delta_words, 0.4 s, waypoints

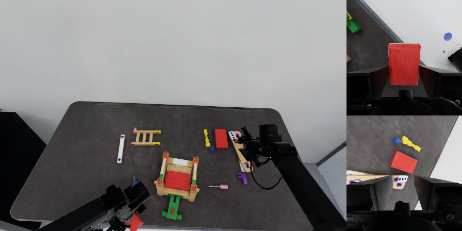R 303 695 432, -26 78 57, -37 -62 69, 32. L -150 793 160, 0 100 2, -71 1 -70, 50. Camera 886, 1 75 66, 100 -2 0

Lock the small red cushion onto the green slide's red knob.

R right 0 open 1 L right 55 up 6 away 4 tipaway 1 cw 27 tipleft 1 close 42
